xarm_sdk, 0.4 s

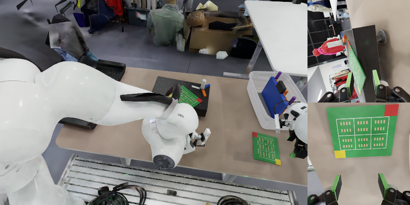R 362 -463 62, 0 -5 -100, 99 -12 0, 75. L 446 -17 103, 91 -19 -38, -37 8 -93, 40. Camera -113 37 798, 64 11 -76, 17 -99 0
right.set_servo_cartesian([362.2, -463.2, 61.8, 179.9, 2.9, 83.1])
right.set_gripper_position(728)
left.set_servo_cartesian([446.0, -17.3, 102.6, -112.1, 0.0, -102.1])
left.set_gripper_position(388)

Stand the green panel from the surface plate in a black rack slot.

right.set_servo_cartesian([362.1, -463.4, 61.8, 179.9, 2.9, 83.1])
left.set_servo_cartesian([469.6, -22.7, 94.1, -112.0, -0.1, -102.3])
left.set_gripper_position(392)
